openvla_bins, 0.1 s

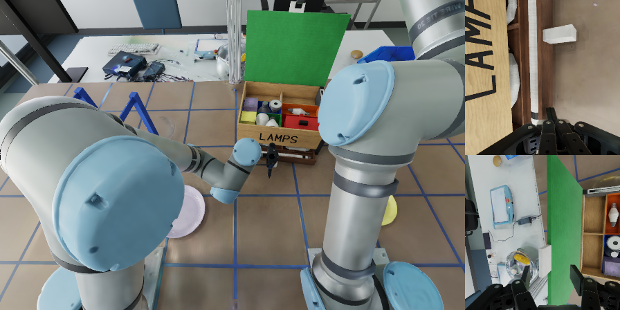R 219 -517 669, 8 15 98, -13 98 -14, 60. L 71 4 848, 10 5 99, -12 99 -4, 0. Camera 750, -2 -55 -83

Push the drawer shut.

128 128 128 128 128 128 173 129 124 131 130 129 127 0
